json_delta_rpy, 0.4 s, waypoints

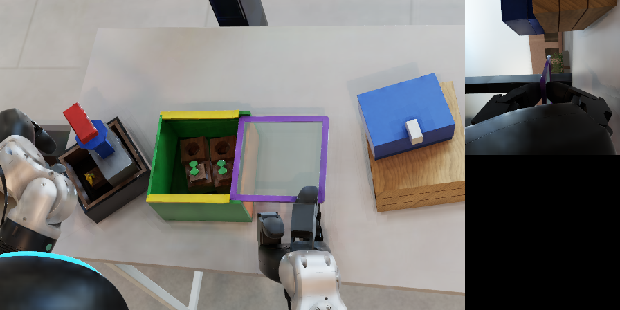R 306 -77 70, 99 -3 10, 10 8 -99, 2, tips -19 86 124, -18 93 120, -51 43 53. L 326 261 107, 15 -22 -96, 78 62 -2, 27, tips 20 64 126, 15 92 124, 47 33 51. Camera 1 -199 854, 40 25 -88, 12 -97 -23

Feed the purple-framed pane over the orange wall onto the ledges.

{"right": {"position": {"x": 1.5, "y": 10.8, "z": 0.7}, "rotation": {"roll": 0.1, "pitch": -0.2, "yaw": 0.4}, "grip": 0.00, "thumb": {"thumb_x": 0.0, "thumb_y": -0.3, "thumb_z": 0.1}, "index": {"index_x": -0.1, "index_y": 0.3, "index_z": 0.1}}, "left": {"position": {"x": -0.2, "y": -0.6, "z": -0.6}, "rotation": {"roll": -0.1, "pitch": 0.0, "yaw": 0.0}, "grip": 0.32, "thumb": {"thumb_x": -0.1, "thumb_y": 1.4, "thumb_z": -0.3}, "index": {"index_x": 0.0, "index_y": -0.2, "index_z": 0.0}}}
